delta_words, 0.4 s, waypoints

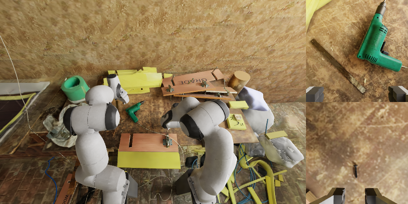R 175 1036 556, 0 100 0, 71 0 70, 24. L -300 878 703, 0 100 -1, 86 0 -51, 76. Camera 1091, -1 79 62, 100 1 0

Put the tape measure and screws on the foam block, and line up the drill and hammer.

R left 14 down 16 away 12 ccw 2 open 1 L right 0 tipaway 0 open 2
